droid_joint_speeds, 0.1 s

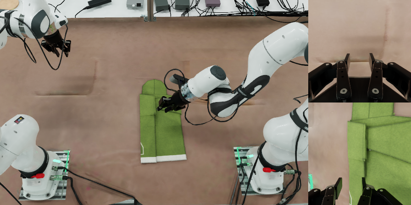R joints -20 28 64 -149 -54 185 90, 234 -47 126, -3 58 -81, 1 -81 -58, 43. L joints 57 0 -64 -129 -1 127 -6, 514 453 211, -1 0 -100, -3 -100 0, 42. Camera -233 20 1125, 45 -2 -89, -3 -100 1

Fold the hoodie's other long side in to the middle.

[-0.55, 0.15, 0.69, 0.01, 0.15, -1.01, -0.04, 0.51, 0.00, 0.00, 0.00, 0.00, 0.00, 0.00, 0.00, 0.52]
